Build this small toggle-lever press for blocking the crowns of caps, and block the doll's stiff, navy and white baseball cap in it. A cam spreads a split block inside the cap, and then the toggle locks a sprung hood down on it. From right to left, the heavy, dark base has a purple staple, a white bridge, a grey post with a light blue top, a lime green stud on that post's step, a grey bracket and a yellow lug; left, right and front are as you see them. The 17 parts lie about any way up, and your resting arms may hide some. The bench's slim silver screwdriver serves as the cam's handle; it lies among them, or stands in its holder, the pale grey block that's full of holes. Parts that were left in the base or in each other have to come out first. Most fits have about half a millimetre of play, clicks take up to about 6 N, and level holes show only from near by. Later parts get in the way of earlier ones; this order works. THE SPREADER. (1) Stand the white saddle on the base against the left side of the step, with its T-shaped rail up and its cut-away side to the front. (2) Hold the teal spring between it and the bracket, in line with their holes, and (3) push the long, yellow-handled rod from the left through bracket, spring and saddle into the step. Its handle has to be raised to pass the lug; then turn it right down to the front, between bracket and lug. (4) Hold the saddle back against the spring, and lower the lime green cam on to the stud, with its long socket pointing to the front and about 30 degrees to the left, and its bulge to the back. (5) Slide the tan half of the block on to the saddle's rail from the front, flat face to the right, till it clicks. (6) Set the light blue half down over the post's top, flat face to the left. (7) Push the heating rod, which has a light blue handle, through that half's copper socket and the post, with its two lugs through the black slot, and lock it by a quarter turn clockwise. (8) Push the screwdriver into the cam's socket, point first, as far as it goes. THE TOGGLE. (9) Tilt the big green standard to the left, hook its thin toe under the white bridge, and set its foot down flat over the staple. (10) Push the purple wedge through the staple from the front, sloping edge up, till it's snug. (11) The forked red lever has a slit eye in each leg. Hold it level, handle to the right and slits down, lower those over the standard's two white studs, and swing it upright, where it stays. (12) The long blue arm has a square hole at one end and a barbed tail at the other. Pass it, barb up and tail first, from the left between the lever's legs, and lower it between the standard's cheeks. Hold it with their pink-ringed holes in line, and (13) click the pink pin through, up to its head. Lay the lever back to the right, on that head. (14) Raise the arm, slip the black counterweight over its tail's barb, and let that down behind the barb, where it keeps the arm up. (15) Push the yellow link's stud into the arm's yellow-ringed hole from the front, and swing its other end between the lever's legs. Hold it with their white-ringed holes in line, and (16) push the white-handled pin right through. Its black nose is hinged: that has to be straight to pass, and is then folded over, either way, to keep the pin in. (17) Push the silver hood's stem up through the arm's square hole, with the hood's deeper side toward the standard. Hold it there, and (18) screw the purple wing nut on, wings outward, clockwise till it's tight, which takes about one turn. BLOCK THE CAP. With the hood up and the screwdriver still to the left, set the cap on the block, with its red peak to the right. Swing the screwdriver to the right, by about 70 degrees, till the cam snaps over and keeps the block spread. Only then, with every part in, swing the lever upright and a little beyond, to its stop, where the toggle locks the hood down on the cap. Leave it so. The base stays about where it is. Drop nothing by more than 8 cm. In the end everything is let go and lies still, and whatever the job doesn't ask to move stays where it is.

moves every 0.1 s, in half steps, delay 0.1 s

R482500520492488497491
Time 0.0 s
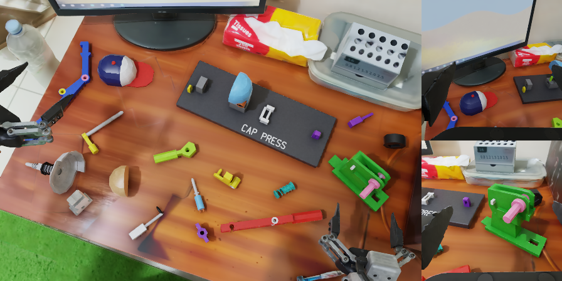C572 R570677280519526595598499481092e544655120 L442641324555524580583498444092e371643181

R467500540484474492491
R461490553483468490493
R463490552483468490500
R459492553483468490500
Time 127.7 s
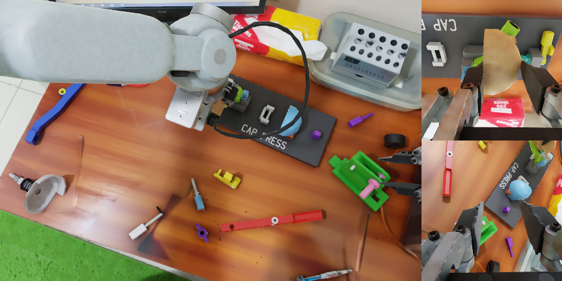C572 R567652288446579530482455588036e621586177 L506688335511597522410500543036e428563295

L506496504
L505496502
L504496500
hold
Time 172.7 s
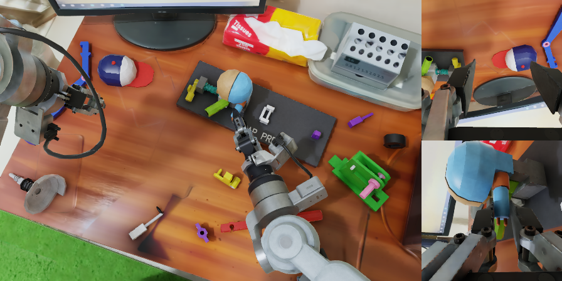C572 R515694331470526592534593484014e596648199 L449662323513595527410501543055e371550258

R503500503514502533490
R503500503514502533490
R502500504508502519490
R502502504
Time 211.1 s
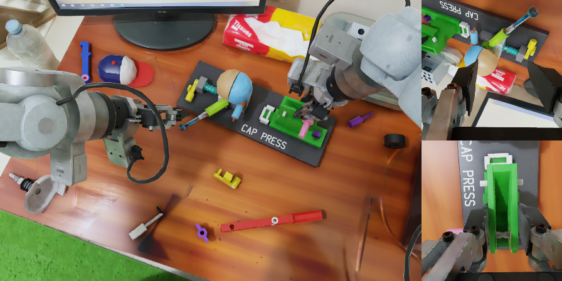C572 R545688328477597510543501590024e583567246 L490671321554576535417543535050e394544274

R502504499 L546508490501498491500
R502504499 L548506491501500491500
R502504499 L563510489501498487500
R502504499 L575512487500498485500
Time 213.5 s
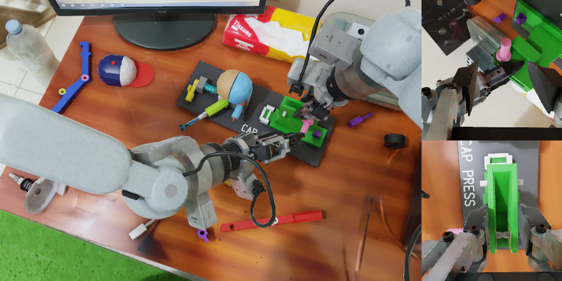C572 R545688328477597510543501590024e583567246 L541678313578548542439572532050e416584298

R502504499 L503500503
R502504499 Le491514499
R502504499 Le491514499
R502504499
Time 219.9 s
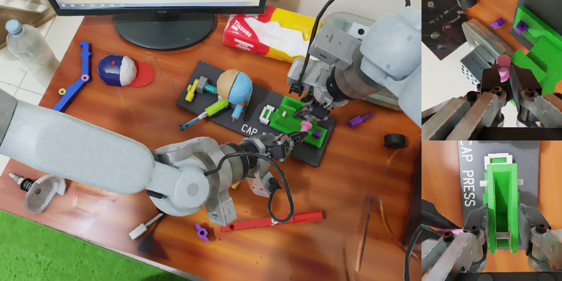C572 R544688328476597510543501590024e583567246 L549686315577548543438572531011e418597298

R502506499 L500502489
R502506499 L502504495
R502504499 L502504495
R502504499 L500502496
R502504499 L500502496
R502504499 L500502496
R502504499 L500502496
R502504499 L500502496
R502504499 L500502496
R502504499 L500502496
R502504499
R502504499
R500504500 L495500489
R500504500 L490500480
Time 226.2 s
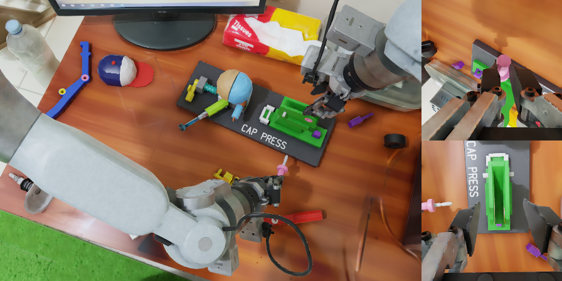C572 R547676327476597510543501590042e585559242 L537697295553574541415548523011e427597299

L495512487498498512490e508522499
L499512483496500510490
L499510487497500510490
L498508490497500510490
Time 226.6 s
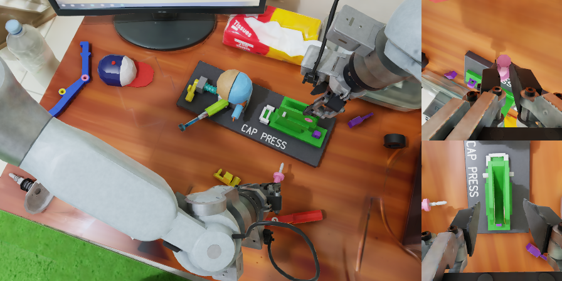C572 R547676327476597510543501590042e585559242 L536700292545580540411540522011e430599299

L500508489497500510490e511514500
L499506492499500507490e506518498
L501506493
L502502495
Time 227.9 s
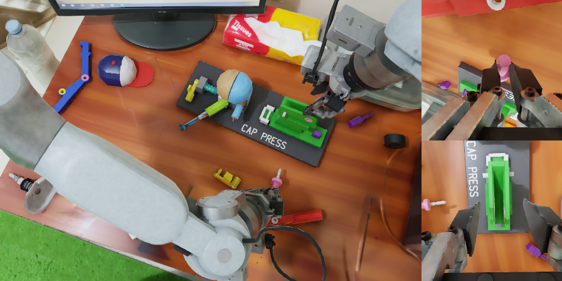C572 R547676327476597510543501590042e585559242 L535704291542582539409536521011e432602299

L498516501
L500514500
L500516500e497520497
L498516501e497520497
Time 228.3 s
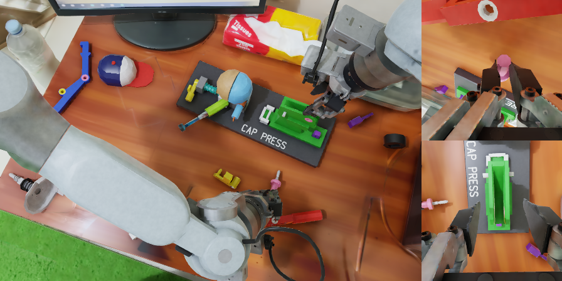C572 R547676327476597510543501590042e585559242 L536707290542582539409536522011e433604299

L496514502
L497506503
L496504502
L498502501
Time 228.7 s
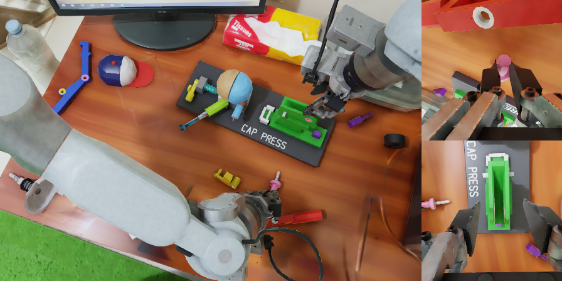C572 R547676327476597510543501590042e585559242 L535708291542582539409536521011e433606298

hold
L500500500500500500520
L500500500500500500520
L500500500500500500517
L500500500500500500507
L496490495
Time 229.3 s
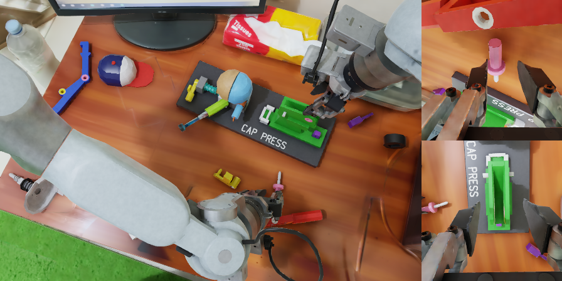C572 R547676327476597510543501590042e585559242 L535708291542582539409536521030e432606298

L490480491
L479462480
L472448475
L483462481
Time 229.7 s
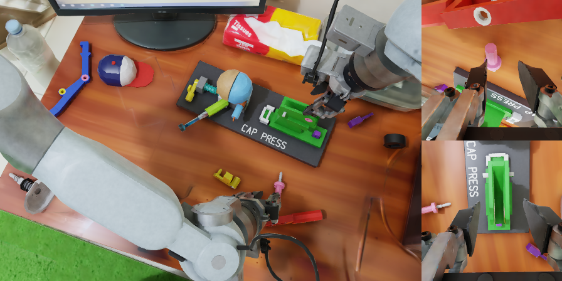C572 R547676327476597510543501590042e585559242 L533704288541582539409536521030e431604299

L494484492
hold
hold
hold
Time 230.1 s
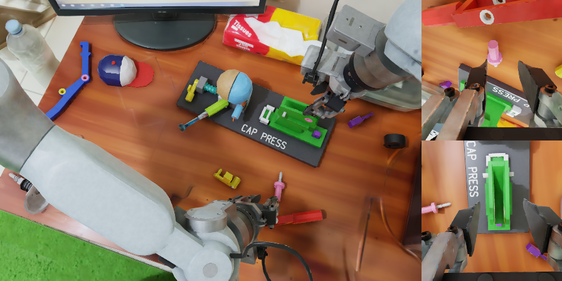C572 R547676327476597510543501590042e585559241 L531700286542582539409536521030e429601299

hold
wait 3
R504492500502510499507 L473488507499500503500
R512482502503522501507 L447476513498500505500
R509476501503524501506 L440474516498500505500
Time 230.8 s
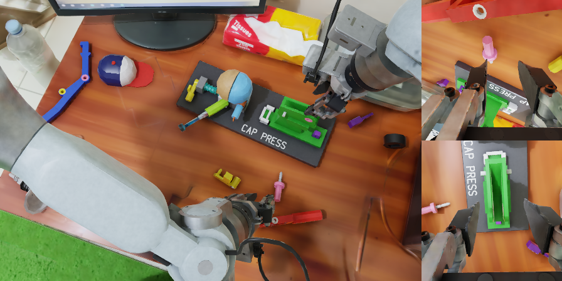C572 R549674327478597513550500587047e586558240 L526698288540583539408535520030e424599299

R507484501504524500500 L440474512498500505500
R503490501504524500500e500476485 L436474513498500505500e425482485
R503494497503524501500e494470490 L439474514498500505500e425486481
R510496498504522498500 L441472514498498505500
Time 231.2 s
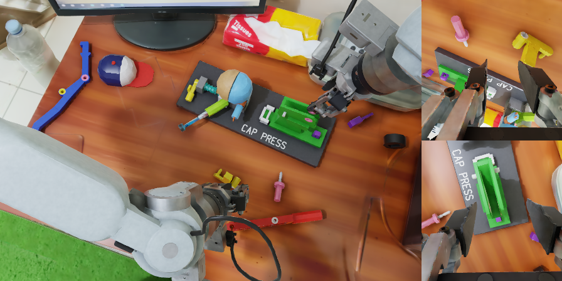C572 R551672328479596519563498577049e588556237 L515693291537585538407532520030e412593297

R509500496504524498500 L439470514497500503500
R507500497503524501500e494480492 L441472515497500503500
R504500498503524501500e485474495 L440472516498500505500
R513502501503524497500 L439472514498500505500
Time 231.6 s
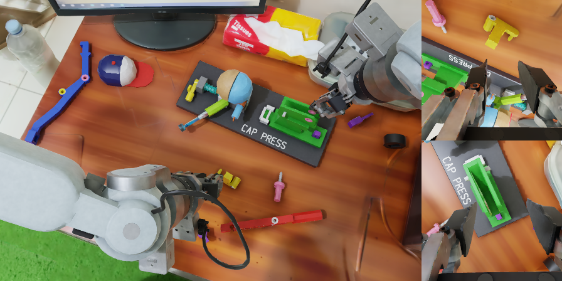C572 R553671328484595525578496563049e588552234 L501687295534587536406529518030e395588290

R511504495504522498500 L437474515
R507504497504524500500 L437474515497500503500
R507504497504526500500e478474500 L437472515498500505500
R506506498503522501500e466466507 L442472517
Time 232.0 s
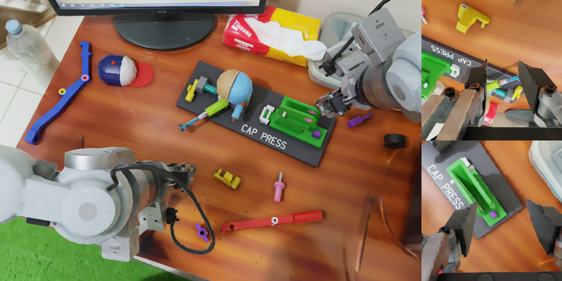C572 R555672328489595531588495547049e588550233 L488681299531588535405526517030e381584281

R516508498503522497500 L440474516497498503500
R517510499504526498500 L437474515498498505500
R510510498503524501500e483488505 L439472519498498505500
R510510498503524501500e480486508 L440474516
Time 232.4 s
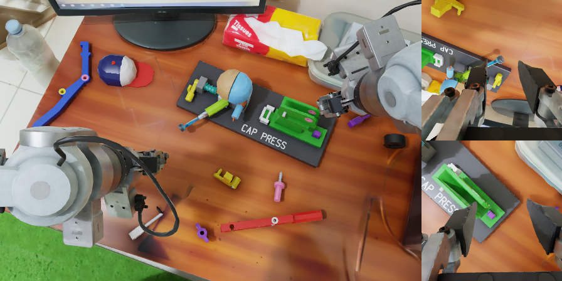C572 R558674328494594534595495530049e584547234 L476675302527590534404523516030e369583270

R515512500503524497500 L437472519498500505500
R513512499504522498500 L439474519
R510514498504522498500 L442470522500498504500
R509516496503526501500 L436470522498496505500
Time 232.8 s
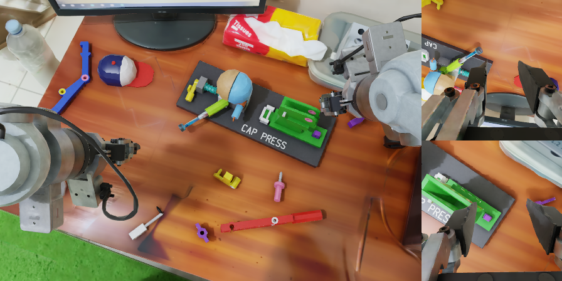C572 R562675328502593537599492513049e583546235 L463670305524591532403520516030e360584258

R507516497503524501500 L440470522
R508516499503524501500 L438472523500498504500
R508516499502524499500 L436472522498498505500
R508516499504524498500e525532503 L438472523498498505500
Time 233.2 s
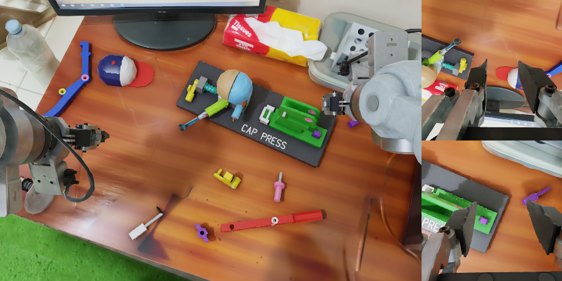C572 R565678328508592538600493496049e583548236 L452665308521593531403517515030e354587249

R510518498504528500500e537546500 L464482517
R511524495504534505500 L490494508
R511524500505536502500
R515524500506538500500e525558509
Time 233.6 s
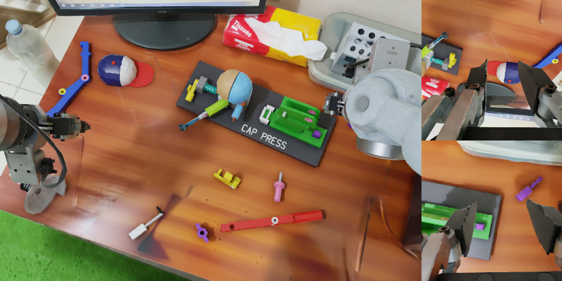C572 R569681328517591538596493474049e587555237 L446662311519593531402516514030e353589244

R513526501504536500500e535572507
R513530499503538503500
R512528502505538502500
R512528502506536500500e515568511
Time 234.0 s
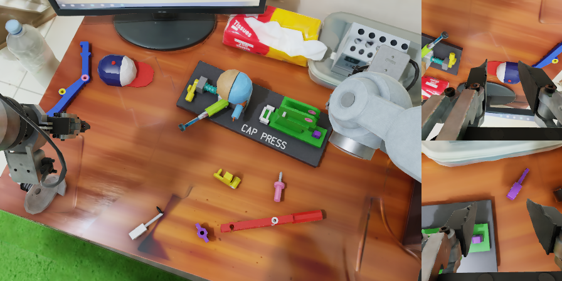C572 R573686328529589535584495446049e591567239 L446662311519593531402516513030e353589244

R513532499504536500500e521582509
R510538498506540504500
R509536501505540502500
R509534501504536500500e499572513
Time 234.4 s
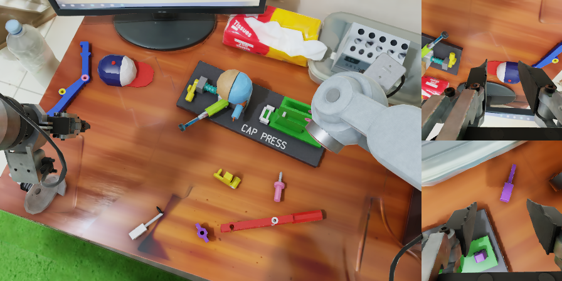C572 R577692328538588530566497425049e592579241 L446662311519593531402516514030e353589244

R505522502503522501500e511568500
R501524497502516504500
R503520501503512501500
R502522499502512499500e505550496
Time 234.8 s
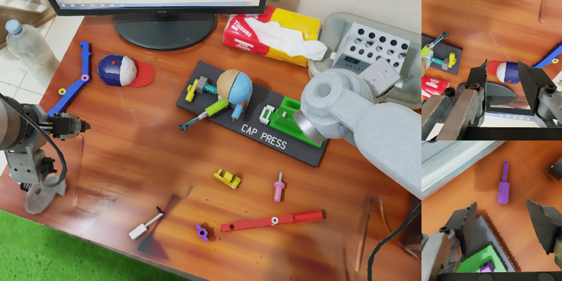C572 R578696328542587527555499417049e592589242 L446662311519593531402516514030e353589245

R501520497500510500500e508558493
R498522496500510504500
R502518499501510502500
R504516498503510501500
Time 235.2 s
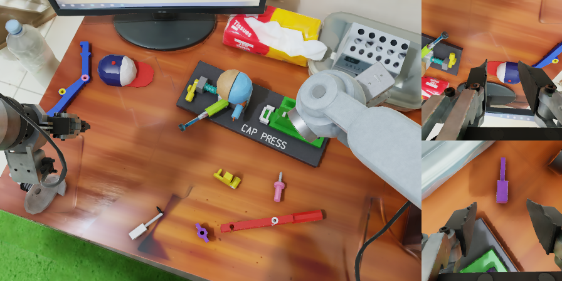C572 R579699328543587525551499414049e593596242 L446662311519593531402516514030e353589245

R499514498501508502500e502538495
R499508498e503534492
R497508497
hold
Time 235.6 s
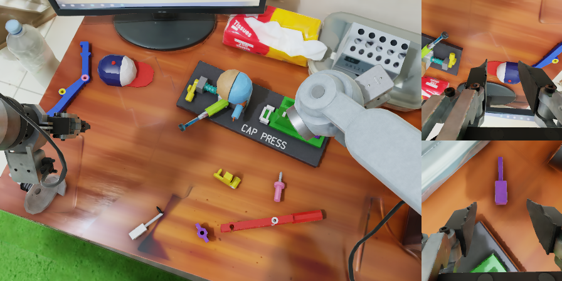C572 R579701328544587524547500412049e593600242 L446662311519593531402516514030e353589245

hold
hold
R505514502499500498495
R511526506499502498495
R511530506
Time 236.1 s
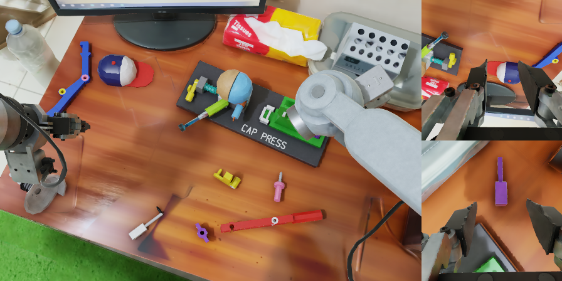C572 R580703328544587523546500411047e592601242 L446662311519593531402516514030e353589245

R510524504
R510518503e498528496
R508516503e498530494
R504516498
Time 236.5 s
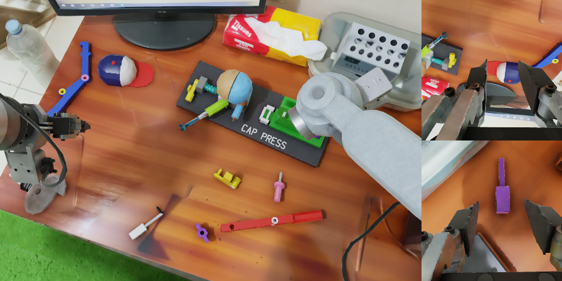C572 R582707329544587523546500411045e591605242 L446662311519593531402516514030e353589245

R505512502
R506512504
R506512504
R501508502
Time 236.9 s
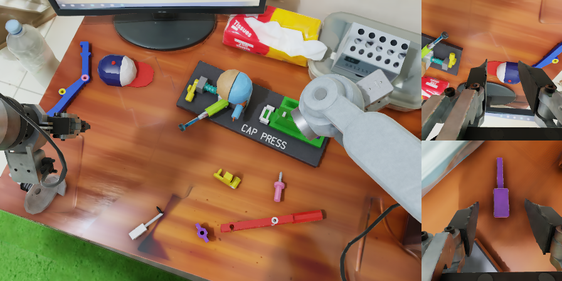C572 R584710330544587523546500411045e591607242 L446662311519593531402516514030e353589245

hold
hold
hold
hold
R500500500500500500460
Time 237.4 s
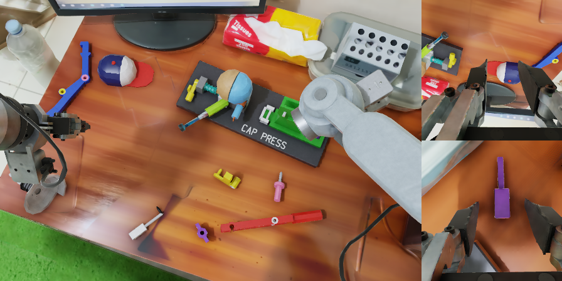C572 R583710330544587523546500411045e591608242 L446662311519593531402516514030e353589245

R500500500500500500460
R500500500500500500465
R500500500500500500484
R500500500500500500487
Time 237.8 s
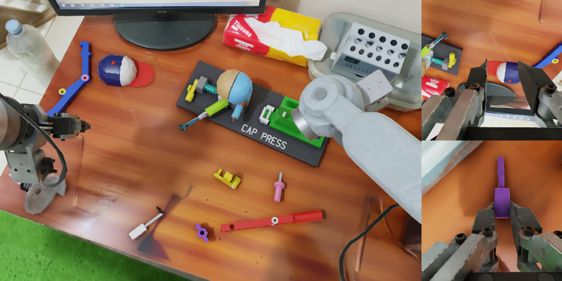C572 R583710330544587523546500411013e591607242 L446662311519593531402516514030e353589245

R500500500500500500487
R500500500500500500487
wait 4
R500470500
R498438501
R490404497501494502490
R481392491501486502490
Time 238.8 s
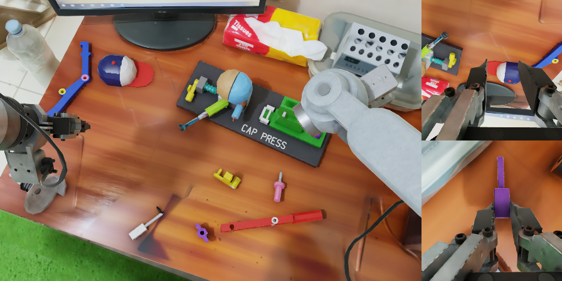C572 R583703329544587522546499411013e593604240 L446662311519593531402516514030e353589245

R462398477503474501490e541456464
R447410466503466501490e543460457
R437444457501464502490
R437468457500466500490
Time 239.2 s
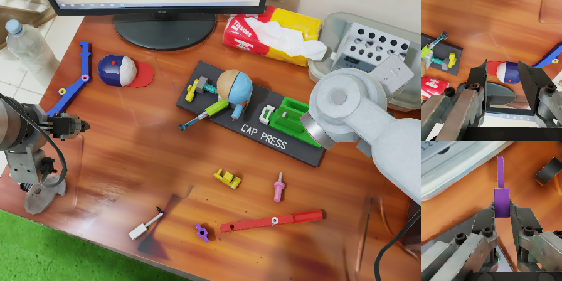C572 R576685324539587531561500421013e601595234 L446662311519593531402516514030e353589245

R453488463498474501490
R454500463500474500490
R449506460500472500490
R452512461498476501490e508484488
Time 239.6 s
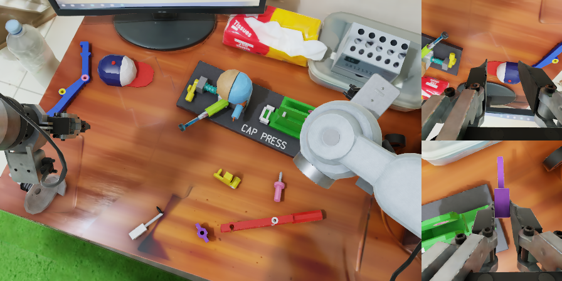C572 R565683316531587538578500437013e604593229 L446662311519593531402516514030e353589245

R461526468500478500490e507490491
R466542471500476500490
R466550464498476501490
R479532476498486501490
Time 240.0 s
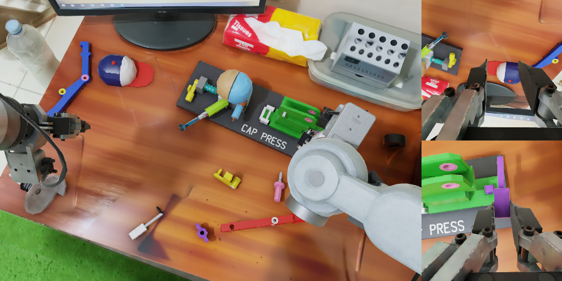C572 R557690311524587543587500451013e606593227 L446662311519593531402516514030e353589245

R489528485500492500490
R493532492
R493538488498496501490
R493528492
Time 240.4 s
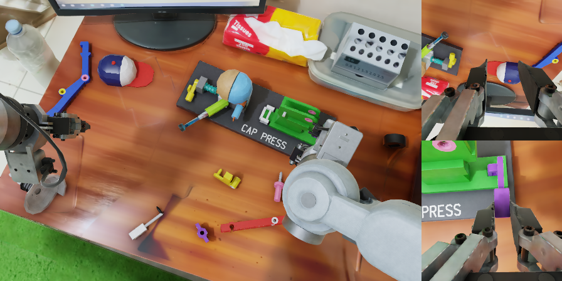C572 R555695309522587544589500454013e606595227 L446662311519593531402516514030e353589245

R496520495500496500490
R496518495
R497516497
R497514497500498500490
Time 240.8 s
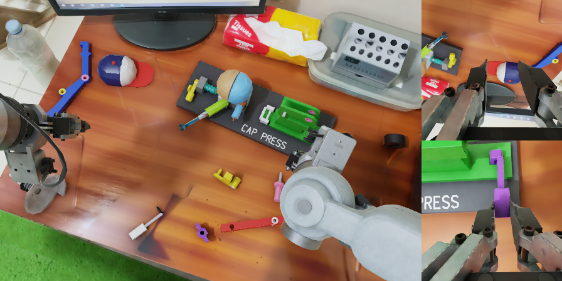C572 R554700308521587545590500456013e606597227 L446662311519593531402516514030e353589245

R497514497
R498516496500498500490
R497510499
hold
